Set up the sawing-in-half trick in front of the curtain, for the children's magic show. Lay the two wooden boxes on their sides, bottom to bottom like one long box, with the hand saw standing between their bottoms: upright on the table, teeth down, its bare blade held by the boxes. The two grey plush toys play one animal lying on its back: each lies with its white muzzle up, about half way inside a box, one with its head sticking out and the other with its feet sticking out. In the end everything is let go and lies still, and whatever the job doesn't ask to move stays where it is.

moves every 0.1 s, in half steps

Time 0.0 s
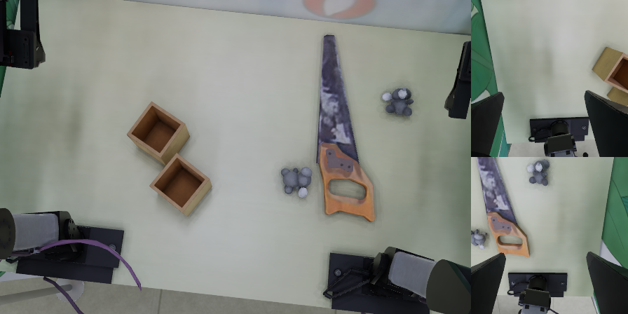C578 R584671308504589545599501489087 L410671331508588547599498487087

R494510499498492496500
R487520495493482495500
R479530494491470489500
R473530495492462485500
R471532491492456483500
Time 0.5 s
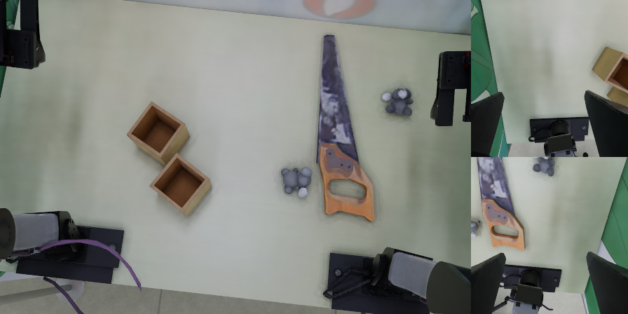C578 R581678307500593537600499504087 L410671331508588547599498487087

R473530489492454481500
R473530489494452481500
R473530491494452481500
R475532489494452481500
R475530491494452481500
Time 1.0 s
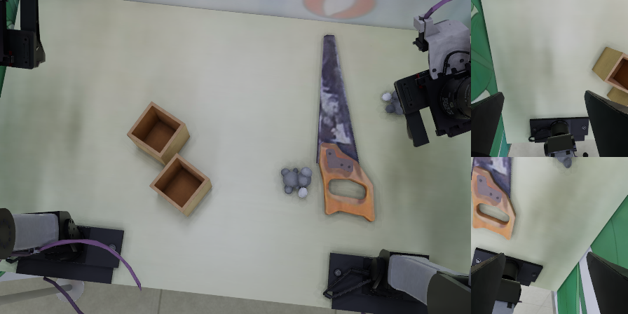C578 R574688305498596527593492535087 L410671331508588547599498487087

R475530491494452481500
R475532491494452481500
R477532491492452481500
R477532491492452483500
R477532495492452483500
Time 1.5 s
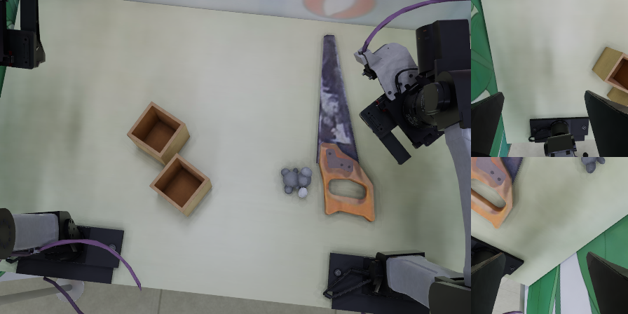C578 R567697302501599517577488563087 L410671331508588547599498487087

R475534495492452483500
R475536495492452483500
R475538495490452483500
R475540497490454483500
R474542499488454483500
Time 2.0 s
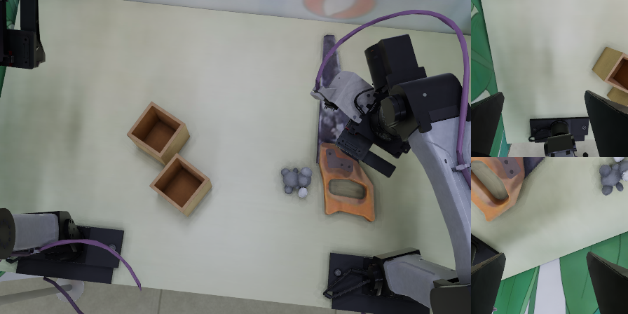C578 R561705300506599510552488584087 L410671331508588547599498487087

R473544497488452481500
R475544497486452481500
R475542497486452483500
R476542499488452483500
R473544497488452483500
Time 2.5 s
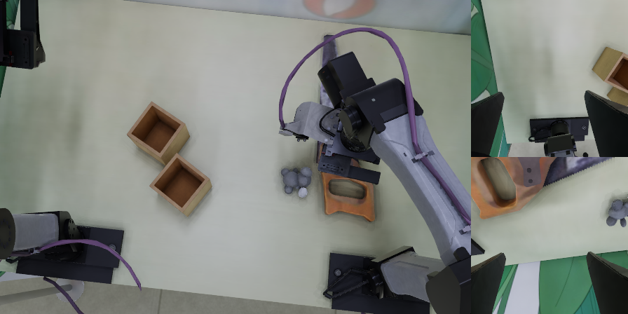C578 R555715298515599502523494597087 L410671331508588547599498487087

R473544497486452483500
R476554499488458483500
R480564500490462485500
R490566499493474491500
R498560500495484494500
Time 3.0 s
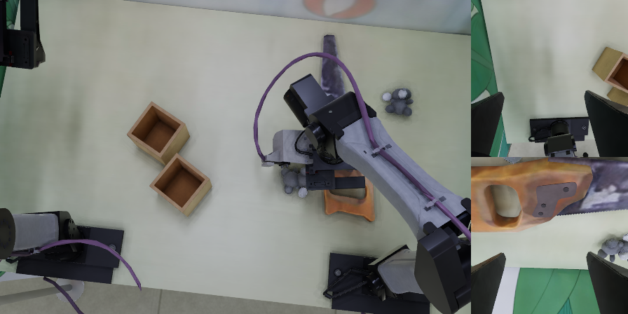C578 R551728298522598499500501600087 L410671331508588547599498487087

R500536500500492496500
R500516500500494496500
R498504502
R498502504
R498502504
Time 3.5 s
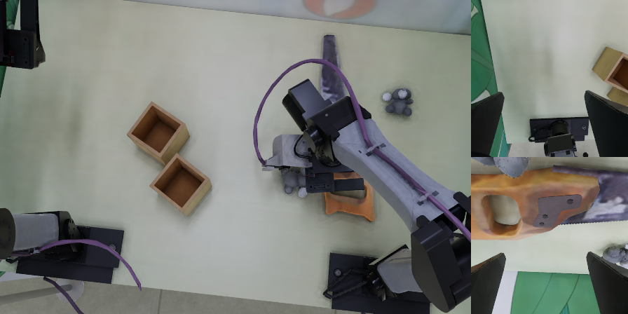C578 R551731297523597499498502600087 L410671331508588547599498487087

R496502502
hold
hold
hold
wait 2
R496512500502500500500
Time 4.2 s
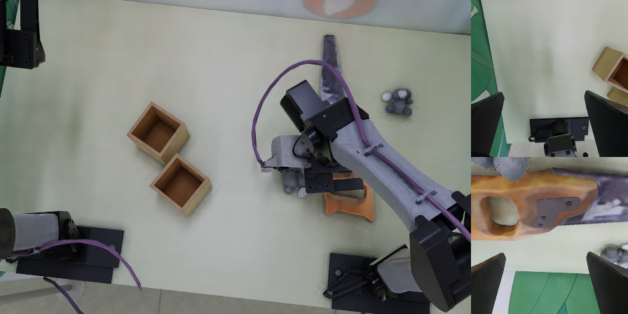C578 R551731298524597500496501600087 L410671331508588547599498487087

R490524503504498498500
R494528499
R500528498
R502526498
R502526498
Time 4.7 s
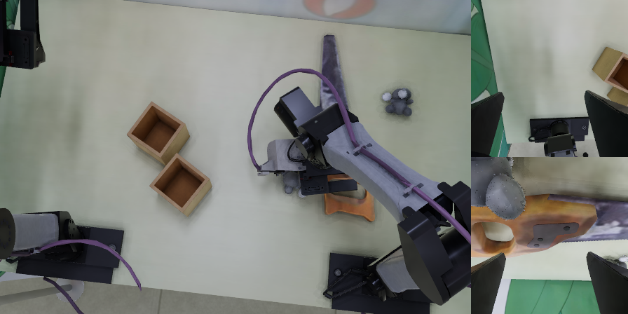C578 R550737298524597502494500600087 L410671331508588547599498487087

R502524496
R502522496
R498516498
R496512498
R490508501
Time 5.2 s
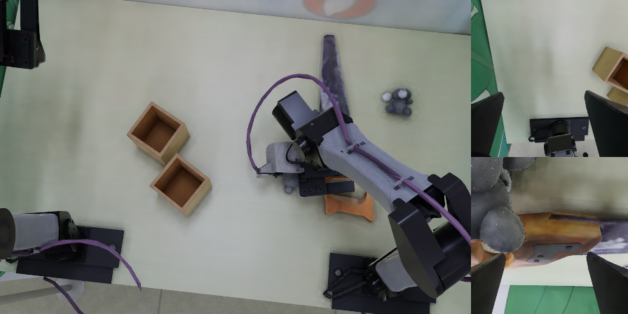C578 R549741298525597501493500600087 L410671331508588547599498487087

R486506502
R484502504
R481500508502506502500
R477498511504506504500
R475496511505506506500
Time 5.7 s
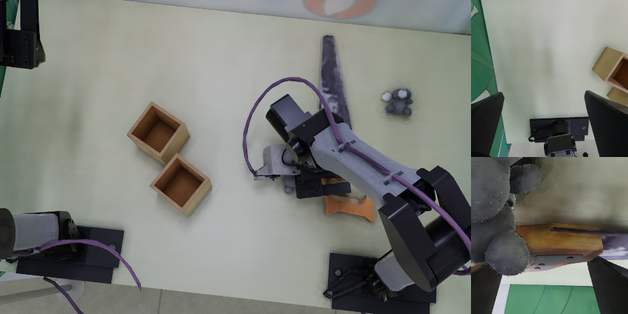C578 R548743298528596501493501600087 L410671331508588547599498487087

R477494511503506506500
R479494510503506508500
R481494510503506508500
R483494510503506508500
R483494510503506508500
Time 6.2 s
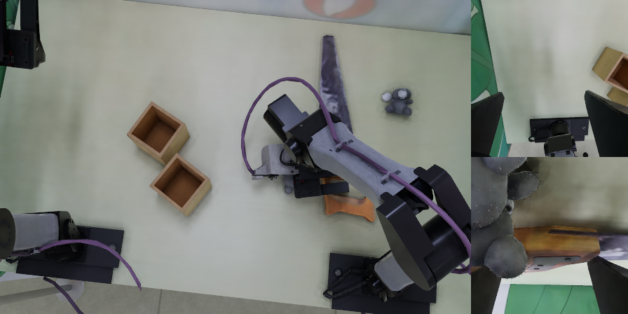C578 R548743298528596501493501600087 L410671331508588547599498487087

R483494510503506508500
R487494506501504506500
R490496503
R496498500
hold
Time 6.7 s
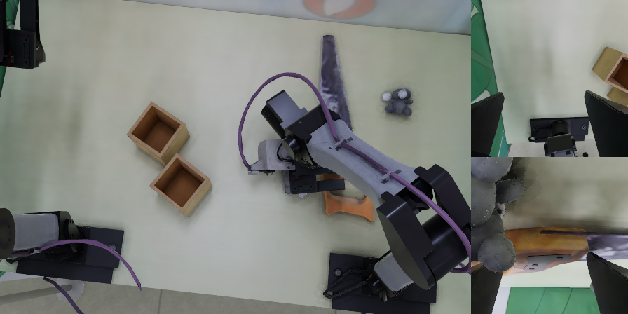C578 R546742299525597502495499600087 L410671331508588547599498487087

R500500500500502500460
R500500500500502500460
R500500500500500500460
R500500500500500500460
R500500500500500500460
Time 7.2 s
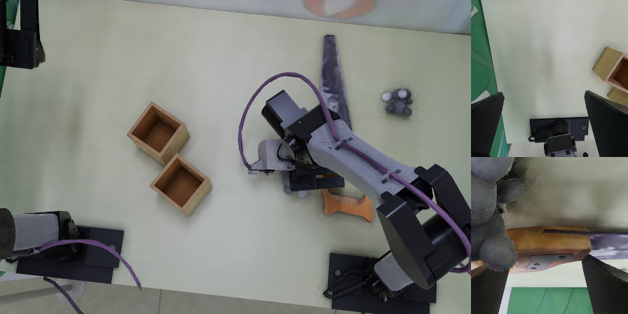C578 R546742299525597502496499600076 L410671331508588547599498487087

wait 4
R500474500500500502490
R498448498498500504490
R490428501500500516490
R485416506503500528490
R473408507506500540490
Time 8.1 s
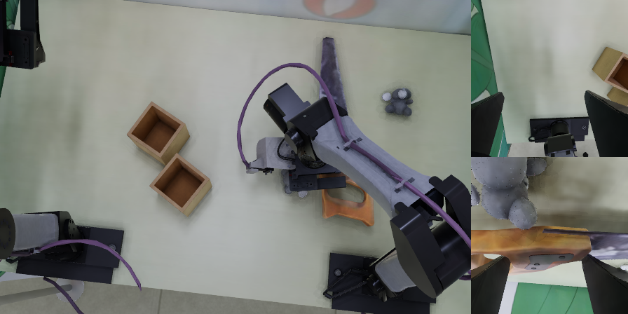C578 R543734297518598496497505600076 L410671331508588547599498487087

R469406508505500546490
R456416503504500550490
R447426498502500552490
R437440495502500554490
R431448492500500556490
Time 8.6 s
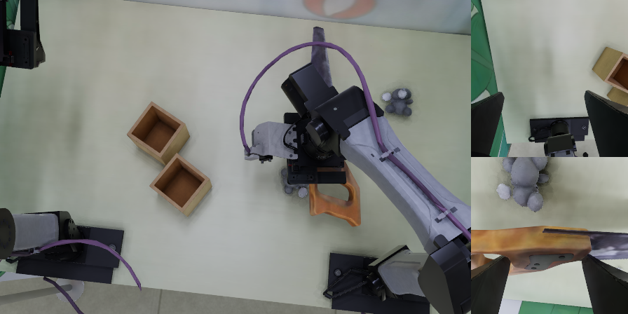C578 R534721296489599494499506600076 L410671331508588547599498487087

R424456488500502556490
R418460489503502558490
R414466488503504560490
R415474477499506559490
R422488465492506555490
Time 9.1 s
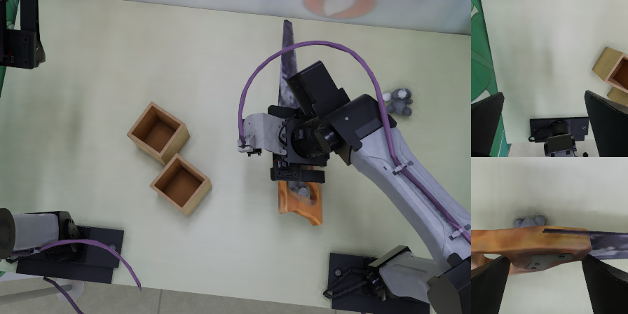C578 R519718297455589497499502600076 L410671331508588547599498487087

R421492459488506554490
R423492456488504556490
R425488456488504556490
R433484457486502556490
R437482457486500556490
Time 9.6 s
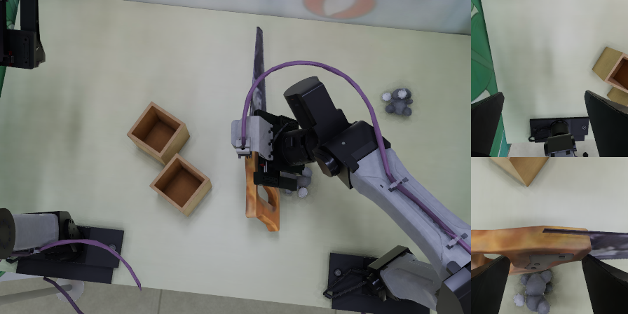C578 R504720295428570499502503600076 L410671331508588547599498487087

R445478458484498556490
R453476455482496556490
R463470458482492554490
R473468461480492555490
R484480464480490551490
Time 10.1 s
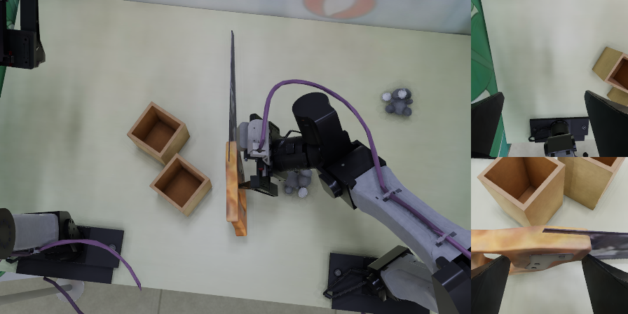C578 R494719293410543498500505600076 L410671331508588547599498487087

R496496468479490543490
R506528467477490525490
R510552467477492511490
R509536473483494506490
R508512483490496503490
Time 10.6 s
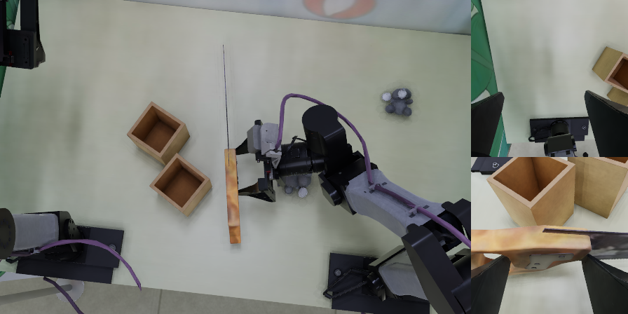C578 R493724291404526493496513599076 L410671331508588547599498487087

R507494489496496504490
R507490491500496504490
R507490493
R508490495
R506490495
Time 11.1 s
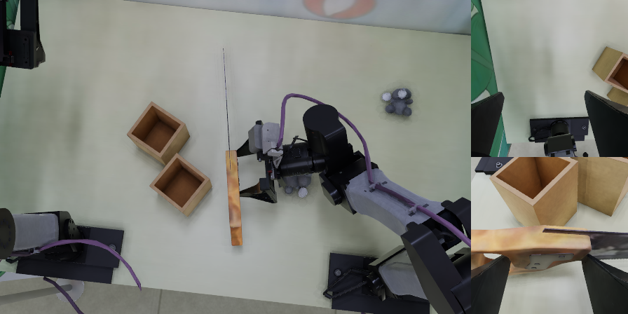C578 R493724290404526491495515599076 L410671331508588547599498487087

R504492496
R502492496
R500492498
R500494500
hold
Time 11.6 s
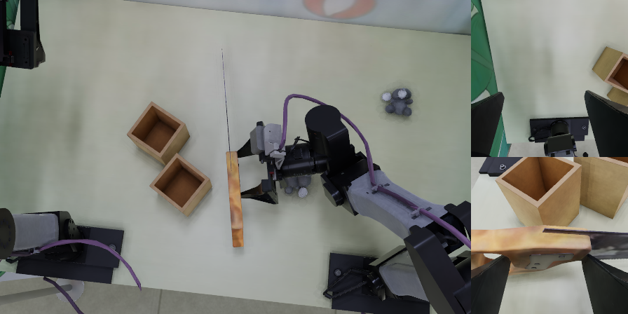C578 R493723289404525491494515599076 L410671331508588547599498487087

hold
hold
R500508500500500502490
R498516500
R500518498
R502528496492502497490
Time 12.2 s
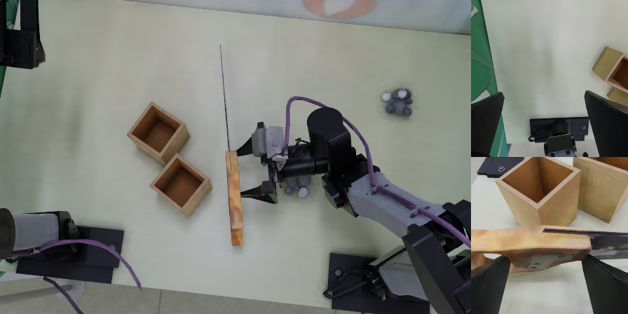C578 R493723290403522491493510599076 L410671331508588547599498487087

R502532496490502497490
R500530498489502495490
R500532498487502495490
R500530498489502495490
R502532498489500495490
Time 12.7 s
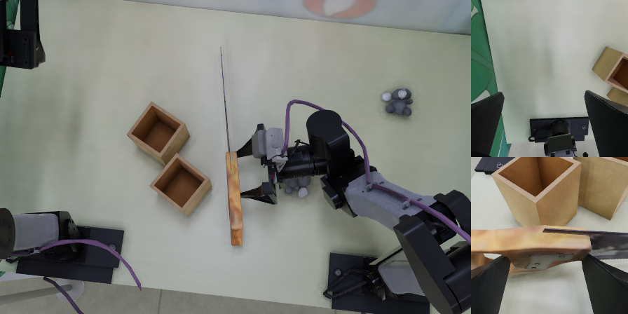C578 R493726290403522491494511599076 L410671331508588547599498487087

R502530496489500495490
R502524498492500497490
R500518498494502497490
R502518498494502497490
R502518498494502497490
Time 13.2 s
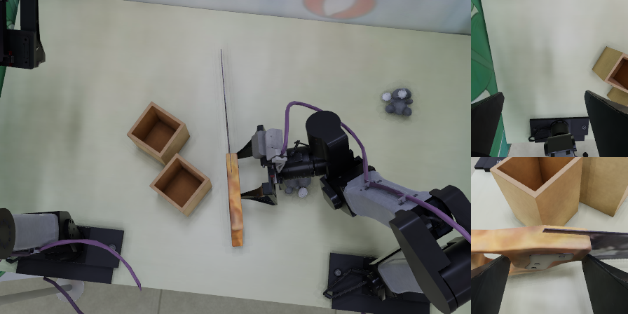C578 R493727289403522491493511599076 L410671331508588547599498487087

R500516498492502497490
R500514498494502497490
R500508500496502496490
R500504500
hold
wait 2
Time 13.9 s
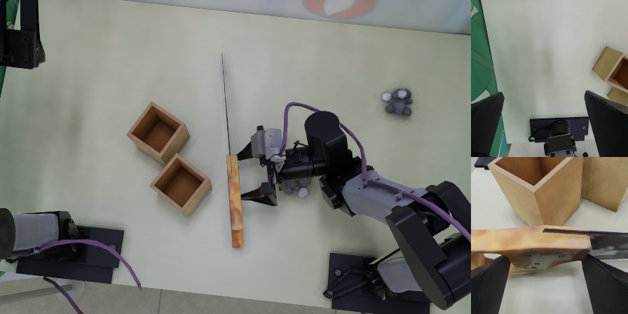C578 R493729289403523491494514599076 L410671331508588547599498487087

hold
hold
hold
hold
hold
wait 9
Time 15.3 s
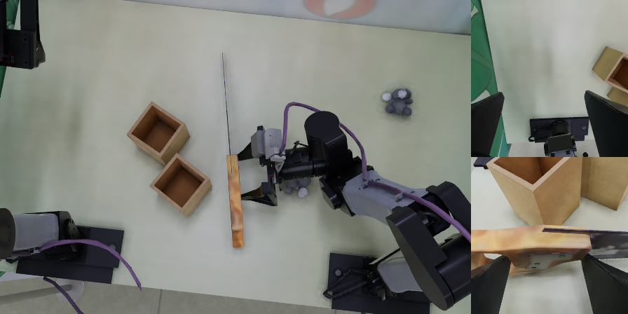C578 R493729289403524491494515599075 L410671331508588547599498487087

R498500504500500500514
R498500504500500500512
R498500502500500500511
hold
hold
